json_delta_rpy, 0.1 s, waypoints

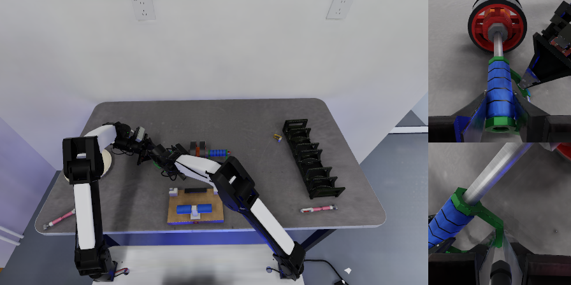R 406 140 29, 56 21 -80, -51 -67 -53, 8. L 449 186 58, 1 -87 -50, -100 -1 0, 28. Camera -126 -53 815, 64 -1 -76, -1 -100 0

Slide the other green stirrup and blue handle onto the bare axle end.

{"right": {"position": {"x": -0.3, "y": 0.4, "z": -0.1}, "rotation": {"roll": -0.4, "pitch": 0.1, "yaw": -0.5}, "grip": 0.00}, "left": {"position": {"x": 0.5, "y": 0.4, "z": 0.7}, "rotation": {"roll": -0.2, "pitch": -0.2, "yaw": 0.0}, "grip": 0.00}}
